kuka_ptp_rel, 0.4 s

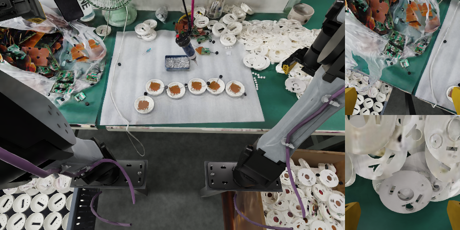R joints -33 117 87 -57 7 20, 319 -422 263, -3 -13 -99, -80 -59 10, 83. L joints 37 77 97 -82 7 11, 237 343 523, 44 18 -88, 40 -92 1, 93. Camera -85 9 768, 45 1 -89, 2 -100 0

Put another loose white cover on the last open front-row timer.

R: PTP_REL {A1 -0.05, A2 0.03, A3 -0.60, A4 0.49, A5 -0.04, A6 -0.55}
R: GRIP(83.0)
